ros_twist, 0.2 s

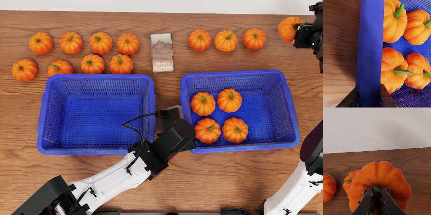R 578 -396 187, 83 11 -55, 6 -99 -11, 4. L 268 -50 92, 53 -45 -72, 6 -82 56, 17. Camera 46 35 896, 35 -1 -94, 1 -100 1

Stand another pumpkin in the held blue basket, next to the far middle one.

right_twist: {linear: {x: -0.250, y: 0.131, z: -0.011}, angular: {x: 0.04, y: 0.10, z: -0.08}}
right_gripper: {position: 0.000}
left_twist: {linear: {x: 0.003, y: -0.005, z: 0.009}, angular: {x: -0.04, y: -0.06, z: -0.01}}
left_gripper: {position: 0.000}
